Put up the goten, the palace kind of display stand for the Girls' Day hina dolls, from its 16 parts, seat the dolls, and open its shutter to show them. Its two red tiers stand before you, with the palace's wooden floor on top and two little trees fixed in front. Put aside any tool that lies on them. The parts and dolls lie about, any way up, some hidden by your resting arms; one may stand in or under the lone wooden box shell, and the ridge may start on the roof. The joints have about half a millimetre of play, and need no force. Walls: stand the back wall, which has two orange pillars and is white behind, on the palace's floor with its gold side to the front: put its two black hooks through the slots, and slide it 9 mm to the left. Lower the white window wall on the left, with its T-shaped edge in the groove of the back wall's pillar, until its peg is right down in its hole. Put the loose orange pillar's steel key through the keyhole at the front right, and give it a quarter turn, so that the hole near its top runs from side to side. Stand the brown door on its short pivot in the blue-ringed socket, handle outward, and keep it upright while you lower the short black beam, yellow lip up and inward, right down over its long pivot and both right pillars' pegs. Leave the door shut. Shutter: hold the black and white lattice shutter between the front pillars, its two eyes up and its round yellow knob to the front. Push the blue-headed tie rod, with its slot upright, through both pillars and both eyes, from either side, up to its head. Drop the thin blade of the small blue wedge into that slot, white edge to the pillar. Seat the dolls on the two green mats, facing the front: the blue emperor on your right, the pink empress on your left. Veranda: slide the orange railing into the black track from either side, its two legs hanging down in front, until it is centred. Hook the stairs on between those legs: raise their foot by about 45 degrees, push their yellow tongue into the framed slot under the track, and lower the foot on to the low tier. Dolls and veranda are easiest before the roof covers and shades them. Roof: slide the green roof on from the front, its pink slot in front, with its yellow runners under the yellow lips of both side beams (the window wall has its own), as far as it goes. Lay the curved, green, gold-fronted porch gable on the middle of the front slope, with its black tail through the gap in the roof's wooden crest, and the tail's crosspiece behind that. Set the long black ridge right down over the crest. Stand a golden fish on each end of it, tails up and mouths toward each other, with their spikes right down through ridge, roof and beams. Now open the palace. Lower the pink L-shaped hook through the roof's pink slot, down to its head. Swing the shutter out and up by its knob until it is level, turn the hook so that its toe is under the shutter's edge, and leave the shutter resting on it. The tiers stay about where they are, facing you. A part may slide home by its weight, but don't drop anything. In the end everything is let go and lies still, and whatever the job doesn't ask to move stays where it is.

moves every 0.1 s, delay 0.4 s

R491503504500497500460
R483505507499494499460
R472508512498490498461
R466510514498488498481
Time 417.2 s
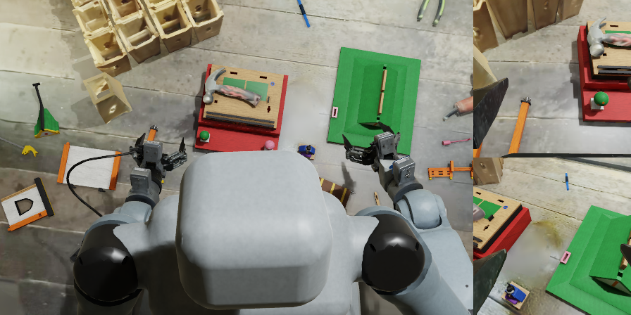C580 R578822331473558577594500533101e610733197 L450825327510560579599498489102e430747182

R457512519498486499492
R452515520498484498500
R447515523498482498500
R445516524498481498500
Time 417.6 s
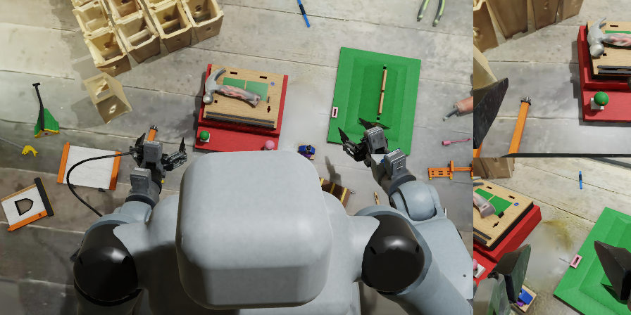C580 R568825335465560572590499544055e613737204 L450825327510560579599498489102e430747182

R445516526498481497500
R445517525497481497500
R444516526497481498500
R445516526498482498500
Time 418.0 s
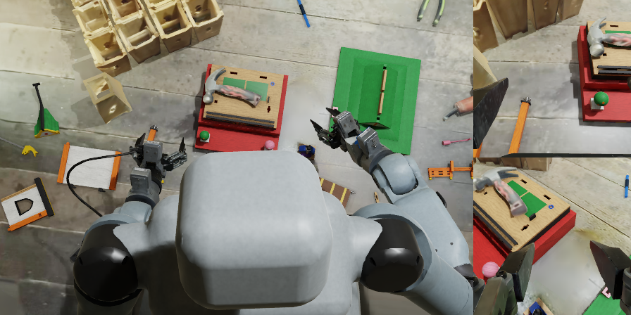C580 R547831344450563560576499565053e615748222 L450825327510560579599498489102e430747182

R446517526498482497500
R446518525497482497500
R452517524498484497500
R458518521498487498500
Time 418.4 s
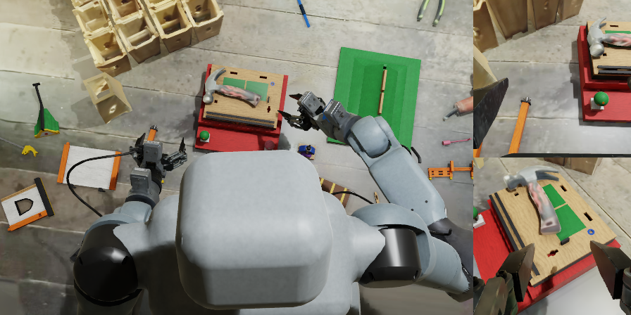C580 R525838353439567542556499583053e611760245 L450825327510560579599498489102e430747182

R467520514498491498500
R474521511499495499500
R482518507
R487514505499498499500
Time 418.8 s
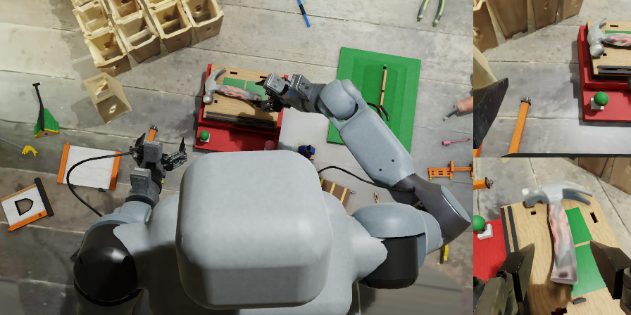C580 R504844362433570525535500594053e601768267 L450825327510560579599498489102e430747182

R494507503
R498502502
hold
hold
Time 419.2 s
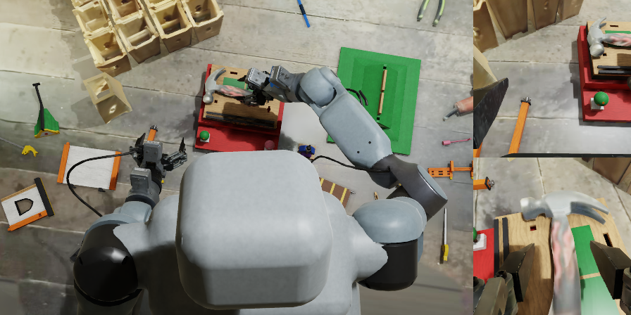C580 R496851365433571520530501595053e593770276 L450825327510560579599498489102e430747182

hold
hold
R498502500
R496504500
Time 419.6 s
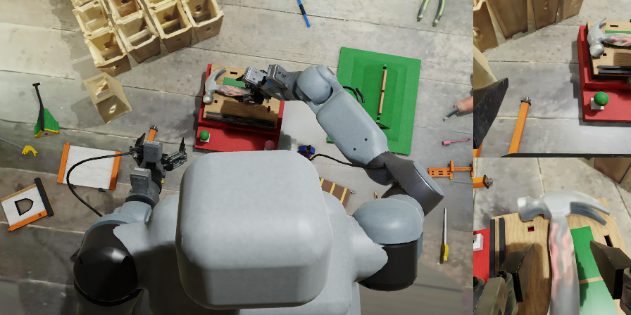C580 R495851366433571520529501596053e591770278 L450825327510560579599498489102e430747182

R494505501
R496504502
R496503502
R496504502
R495505502
R497504502500501500500
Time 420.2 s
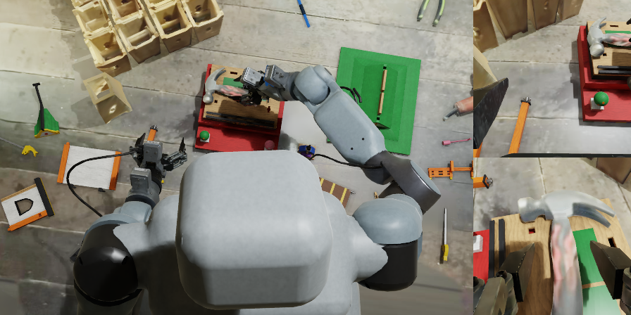C580 R493852366433571520529501596053e590771278 L450825327510560579599498489102e430747182

R497505502
R496505501
R496505501
R496505502
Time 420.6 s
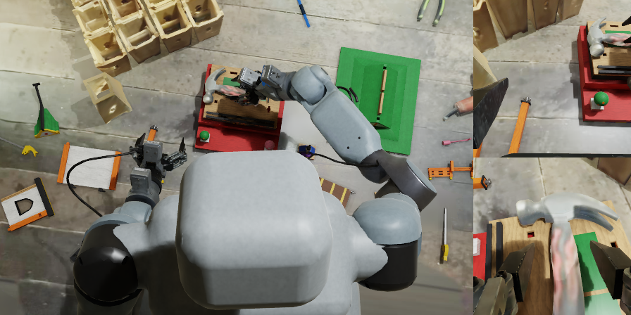C580 R492854366433571520529501596053e588772279 L450825327510560579599498489102e430747182

R496505503
R496505502
R496505502
R496506502
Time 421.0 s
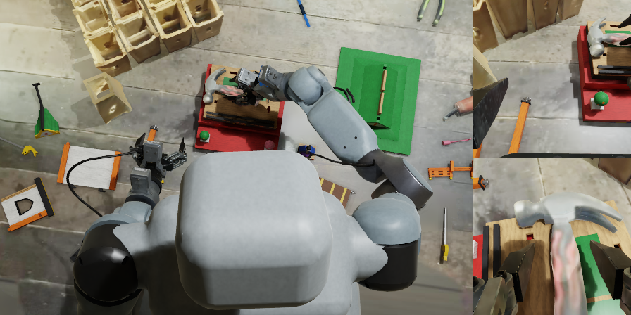C580 R490856367433571520530501595053e586772280 L450825327510560579599498489102e430747182

R496505502
R498503502500500500460
R500501501500500500460
R501500501500500500460
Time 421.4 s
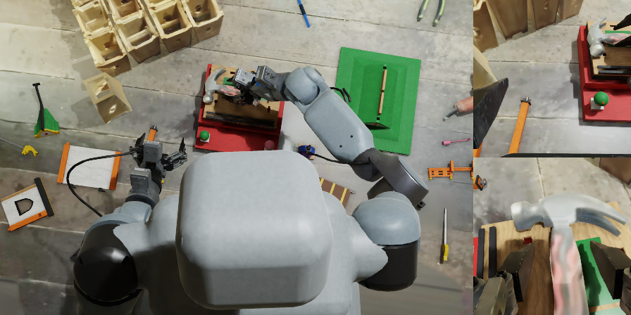C580 R488858367433571520530501596053e584773280 L450825327510560579599498489102e430747182

R500500500500500500475
R500500500500500500475
R500500500500500500475
hold
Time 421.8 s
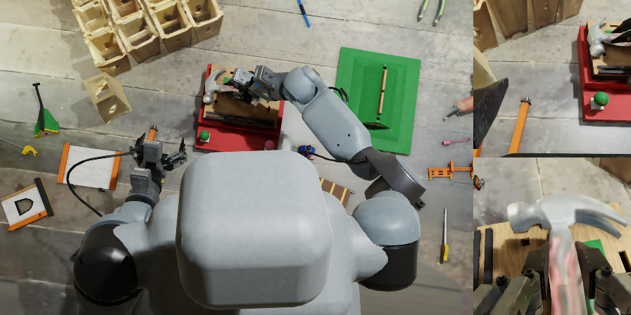C580 R488858368433571520530501596026e583773281 L450825327510560579599498489102e430747182

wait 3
R504491502500502501490
R508481504501503501490
R515470509502506502490
R517464513503508503490
R529469519503513505490
R539476523503517506490
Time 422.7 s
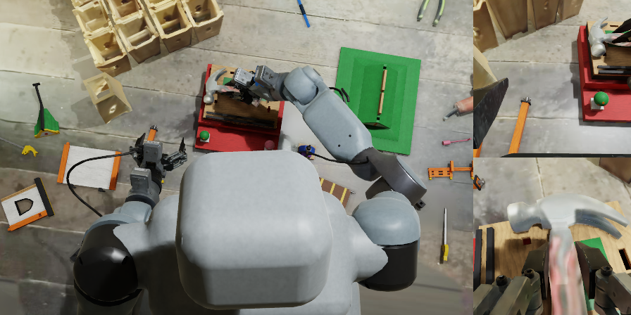C580 R490857367433572521531501595026e585772279 L450825327510560579599498489102e430747182

R548487525503520504490
R548493525503521503490
R546502524503521503490
R547510524502521502490
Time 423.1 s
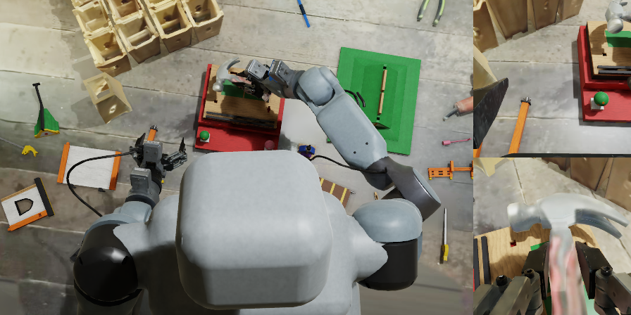C580 R504846375436567537551500586026e591772270 L450825327510560579599498489102e430747182

R545520522501521502490
R544526522501522501490
R544535521501522500490
R542539520500521500490
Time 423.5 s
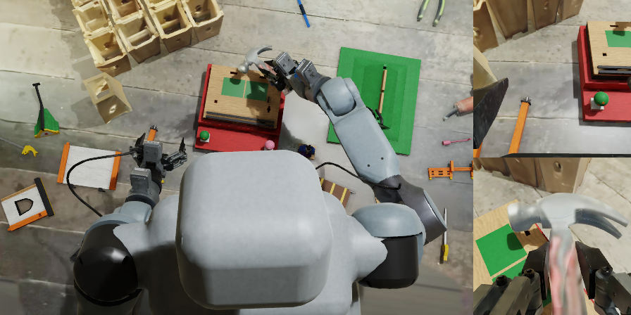C580 R520847384446564555571499570026e591774262 L450825327510560579599498489102e430747182

R535540516500518499490
R528537514500514499490
R517531510500508500490
R513526507500505500490
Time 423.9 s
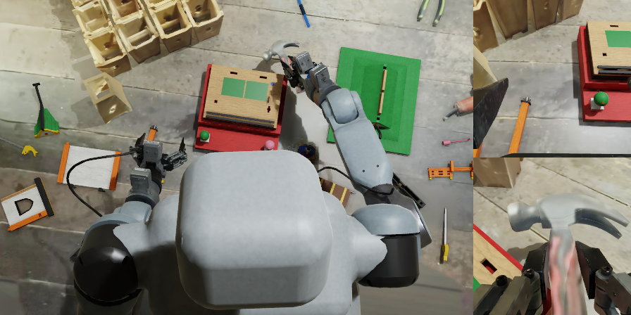C580 R537861392465563569589499546026e584777260 L450825327510560579599498489102e430747182

R509518506500504500490e498499515
R506513505501503500490e501498513
R502505504
R501501502
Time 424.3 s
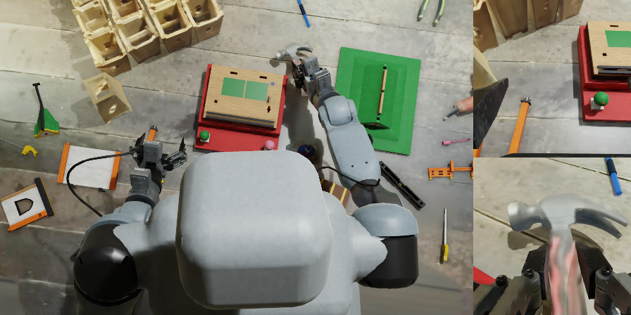C580 R545874395475564573594498534026e577779263 L450825327510560579599498489102e430747182

R501499502
R501499502
R501499502
hold
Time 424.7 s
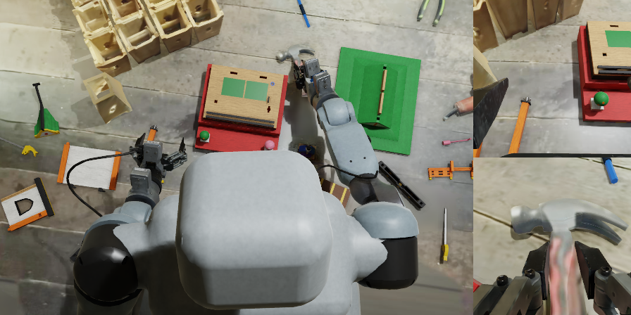C580 R546878396476563574595498532025e577778267 L450825327510560579599498489102e430747182

hold
hold
R501501501
R501503501
R501504501
R500500500
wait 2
R501499500
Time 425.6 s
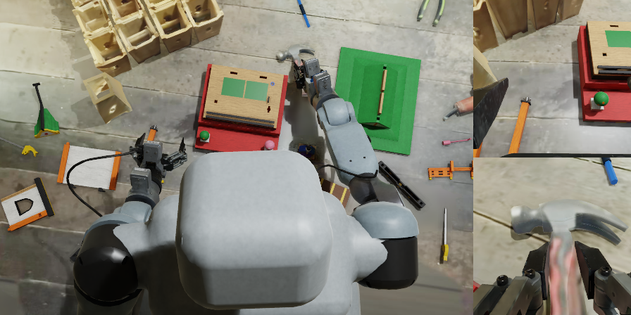C580 R546878397476563574595498532025e577778267 L450825327510560579599498489102e430747182

R501498500
R501498499
R501498499
R502498500
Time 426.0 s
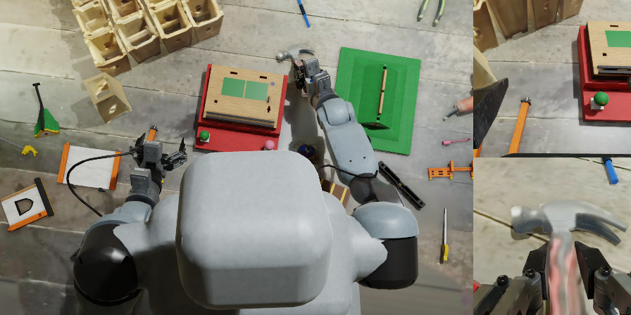C580 R546878396476563574595498532025e577778267 L450825327510560579599498489102e430747182

R502498501
R502498501
R502498501501500500514
R501498501501500500511
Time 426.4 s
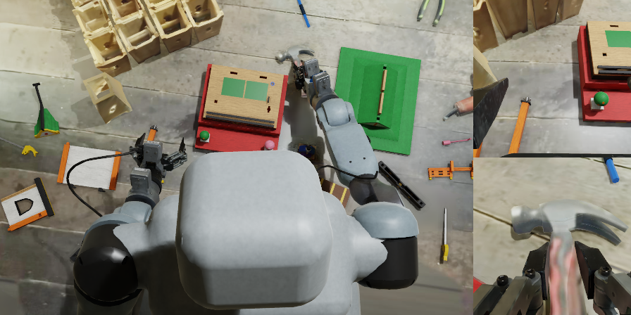C580 R546878396476563574595498532025e577778266 L450825327510560579599498489102e430747182

R501499501501500500510
hold
R501502499
R501502499
R501502499
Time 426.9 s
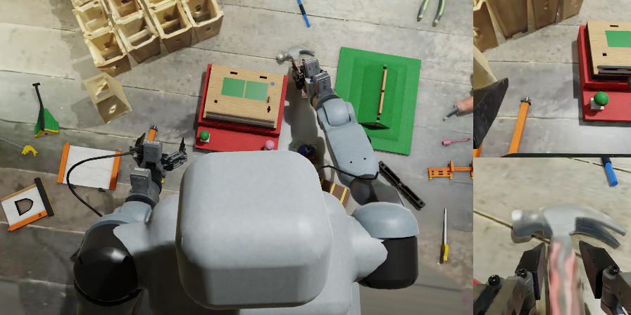C580 R546877396476562575595498532035e577778266 L450825327510560579599498489102e430747182

R502494495
R503485491499499500500
R506475484500497500500
R506469480500496500500
R508469464500489500500
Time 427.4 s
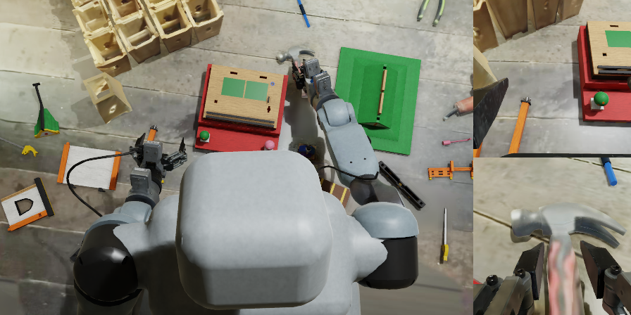C580 R546876395476563574595498532035e580778263 L450825327510560579599498489102e430747182

R510468453500481500500
R517475443499476498500
R515477440498474498500
R516485436498474498500
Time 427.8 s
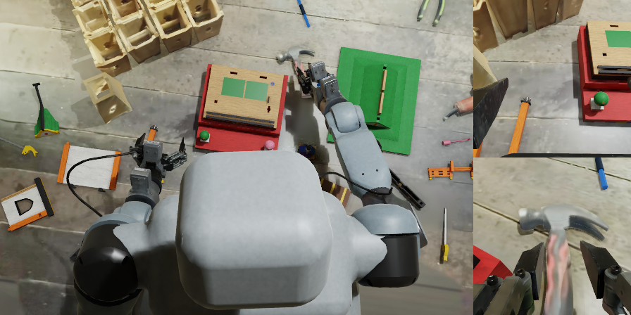C580 R549866386470563572592498540035e589774255 L450825327510560579599498489102e430747182

R516490435498473498500
R517499433497473497500
R519504435498473497500
R517510439497475498500
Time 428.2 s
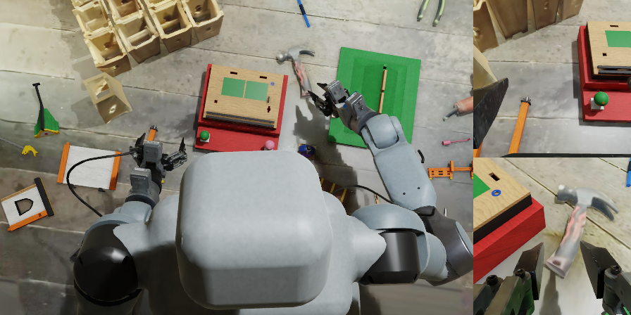C580 R557857360447566553568497573035e611760245 L450825327510560579599498489102e430747182

R518514443497478497500
R507518460498483498500
R497522472498488499500
R491519484499492500500
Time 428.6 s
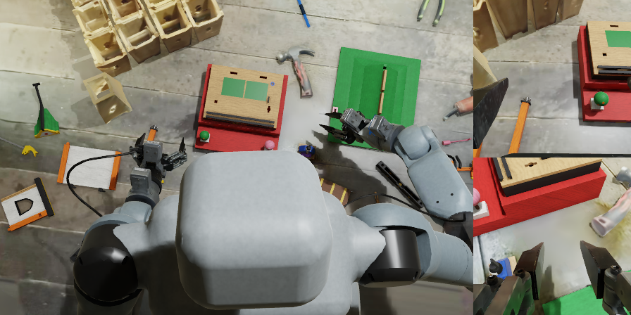C580 R562857337434568531540497591035e621751244 L450825327510560579599498489102e430747182

R492516489499495500500
R496508495
R498503497
hold
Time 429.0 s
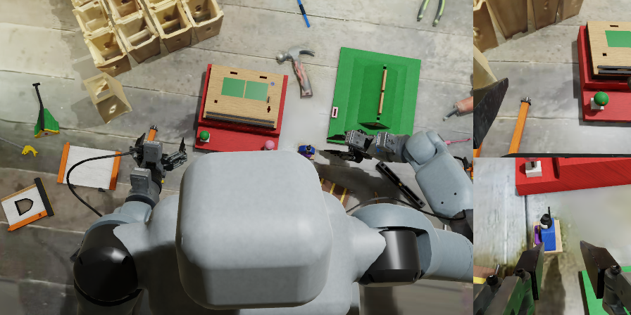C580 R562864325431570517522498598035e622750246 L450825327510560579599498489102e430747182

hold
R497502499
R495504500
R493505500
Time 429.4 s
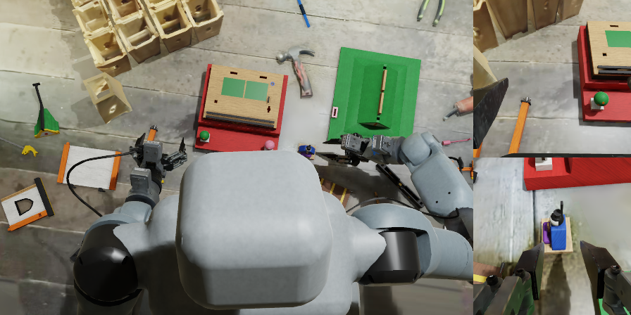C580 R561867324430570515520498598035e620752247 L450825327510560579599498489102e430747182

R495504501
R496505501499500500500
R496505501
R494505500
R495505499499500499500
R495505500
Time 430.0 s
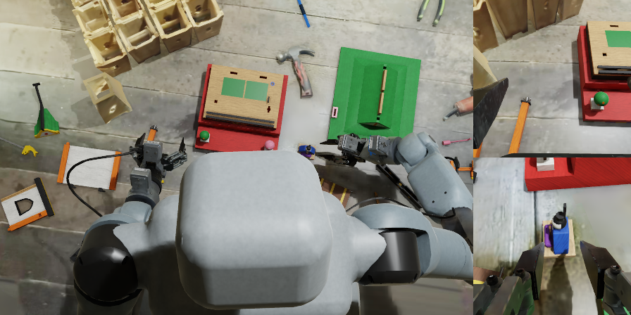C580 R559868324430570515520498598035e619753247 L450825327510560579599498489102e430747182

R495504502
R494505502
R495505501
R495506501
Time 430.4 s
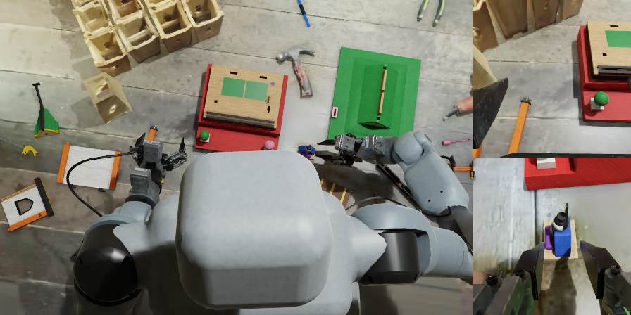C580 R557870324431571514519499598035e618755248 L450825327510560579599498489102e430747182

R496505501
R495505501
R495505501
R494505501
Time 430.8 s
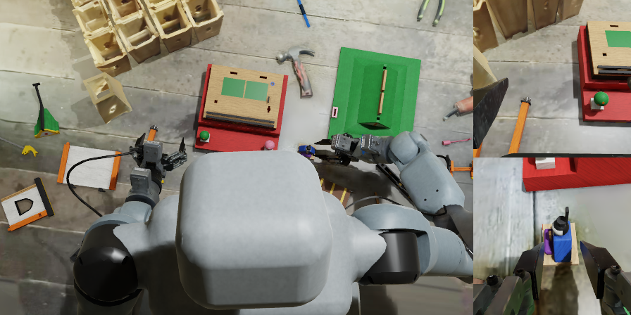C580 R555872324431571514519499598035e616756249 L450825327510560579599498489102e430747182

R497504501500500500465
R499502501500500500465
R500500500500500500476
R500500500500500500483
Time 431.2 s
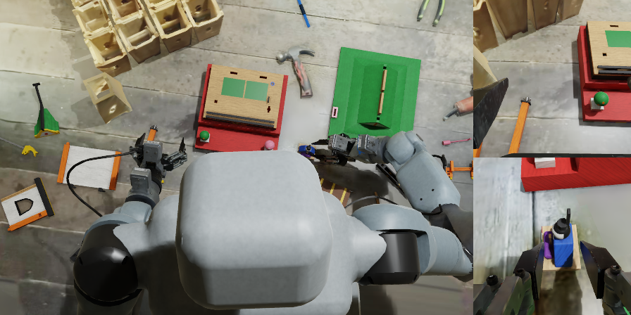C580 R553874325431571514519499598030e615758250 L450825327510560579599498489102e430747182

R500500500500500500483
R500500499500500500483
R500500499
hold
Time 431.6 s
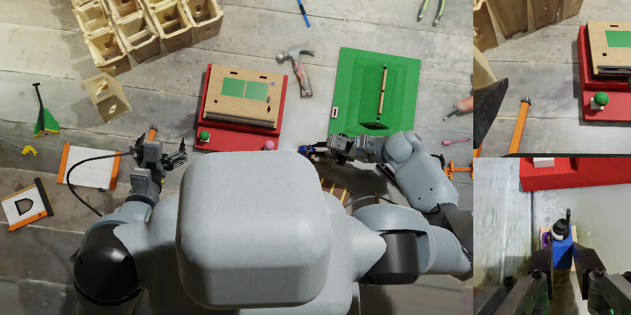C580 R553874325431571514519499598018e616757250 L450825327510560579599498489102e430747182

R500500500
hold
R497490502
R495480504
R490468510
R487462513
R476458524
R468458532
R460458542502498501490
R458460545502498501490
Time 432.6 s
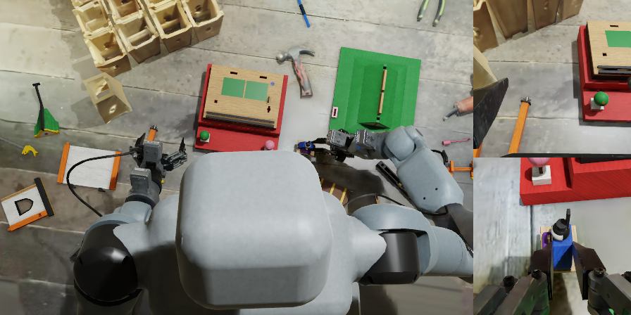C580 R550862329431571514520500598018e618755251 L450825327510560579599498489102e430747182

R456466546501498501490
R455472546501498501490
R457481545502498500490
R462490542
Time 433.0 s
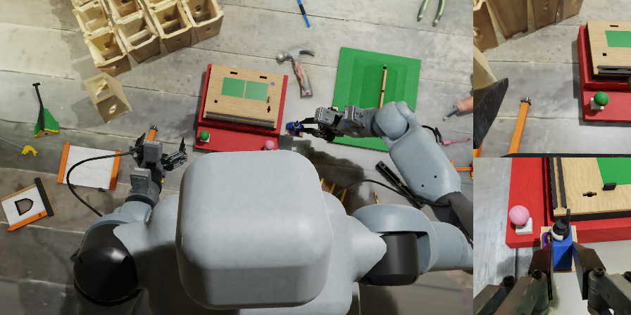C580 R538849342431571513519499598018e616756257 L450825327510560579599498489102e430747182

R470499533
R477505527500499500490
R488519515
R494528508
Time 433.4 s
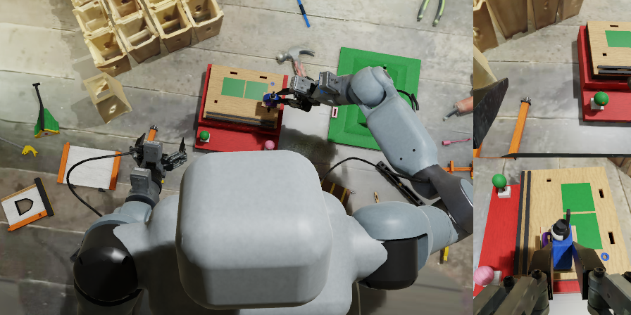C580 R521841360431571513516498599018e608762270 L450825327510560579599498489102e430747182

R499529502
R499523502
R499511503
R500504502
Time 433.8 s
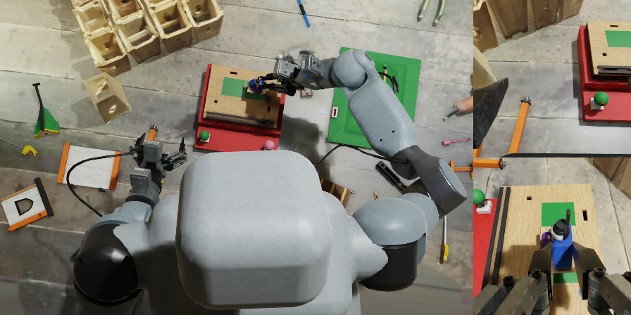C580 R514846367430571512515497599018e600765279 L450825327510560579599498489102e430747182

hold
hold
hold
hold
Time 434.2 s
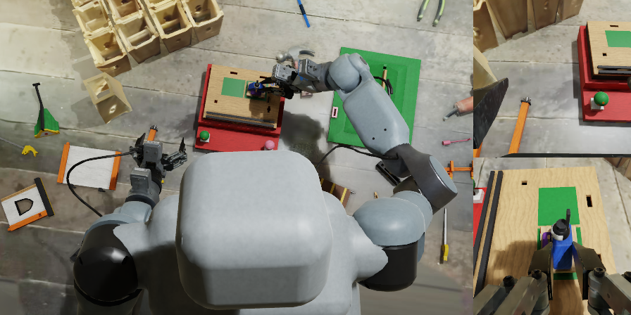C580 R514852368431571512515498599018e597766280 L450825327510560579599498489102e430747182

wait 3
R500501499
R501502499
R501503498499500500490
R501504497
R500504498
R500504499
R500504499
